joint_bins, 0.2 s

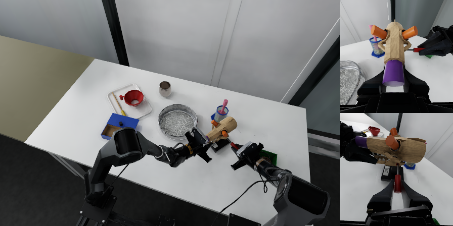R joints -10 105 -35 -75 -53 16, 361 -200 95, 61 64 -47, 78 -59 21, 16. L joints -51 118 -54 -22 -39 13, 354 -74 86, 73 -55 -40, -60 -80 -2, 29. Camera -109 -50 928, 55 19 -82, 33 -95 -1

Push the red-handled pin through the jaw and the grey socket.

130 131 125 128 128 128 0 128 128 128 128 128 128 46
